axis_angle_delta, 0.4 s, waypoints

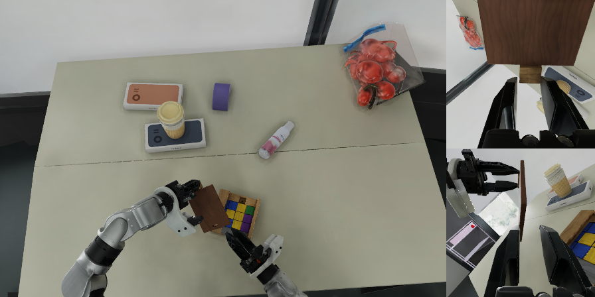R 257 -6 149, 72 68 14, 60 -50 -63, 19. L 354 85 199, 59 -47 -65, -12 75 -65, 21. Camera 48 -8 1058, 43 3 -90, 3 -100 -2

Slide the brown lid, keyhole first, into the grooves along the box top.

right position: -0.4 0.4 0.4; rotation: 0.09 -0.35 0.93 1.3; gripper: 1.8
left position: 0.0 0.1 0.5; rotation: 0.37 -0.85 -0.37 0.5; gripper: 0.9
